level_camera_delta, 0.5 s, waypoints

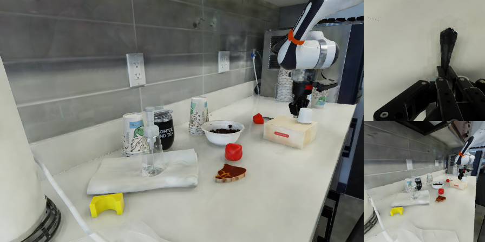R 480 289 850, -2 100 2, -79 0 -61, 9. Camera 314, -1 31 95, 100 4 0

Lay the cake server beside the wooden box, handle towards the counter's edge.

R498500500500500500523
